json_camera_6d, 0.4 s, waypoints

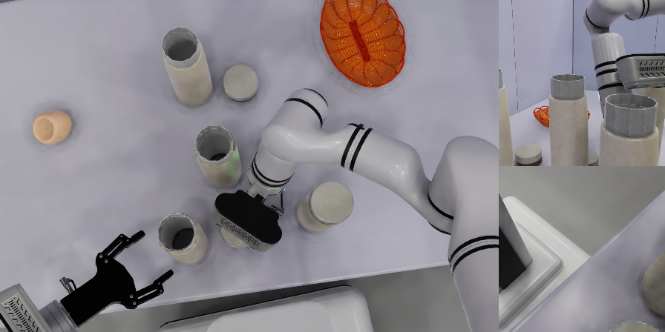R -17 103 1178, -24 49 84, -84 -54 8, 60. L -140 130 1037, 77 -53 35, 60 79 -14, 63. Camera 1214, 0 -16 -99
{"right": {"position": [-0.017, 0.103, 1.178], "rotation": [-0.496, 0.681, -0.539, -0.836, -0.543, 0.083], "gripper": 0.060}, "left": {"position": [-0.140, 0.130, 1.037], "rotation": [0.197, -0.317, -0.928, 0.601, 0.787, -0.142], "gripper": 0.063}}

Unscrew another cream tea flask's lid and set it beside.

{"right": {"position": [-0.018, 0.108, 1.189], "rotation": [-0.496, 0.679, -0.542, -0.835, -0.544, 0.083], "gripper": 0.064}, "left": {"position": [-0.141, 0.130, 1.037], "rotation": [0.197, -0.317, -0.928, 0.601, 0.787, -0.141], "gripper": 0.064}}
